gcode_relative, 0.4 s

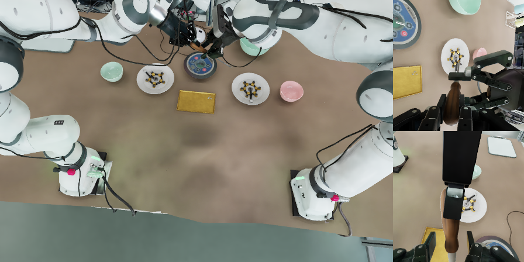R 453 14 322, -2 69 -73, 98 14 11, 49. L 449 49 358, 2 -71 -71, 1 -71 71, 22. Camera -230 -12 1044, 40 3 -92, 9 -100 1

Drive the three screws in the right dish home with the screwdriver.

T1 G91 G1 X0.2 Y-0.4 Z0.2 A0.0 B0.0 C0.0 S48.5
T2 G91 G1 X0.0 Y0.0 Z0.0 A0.0 B0.0 C0.0 S0.0
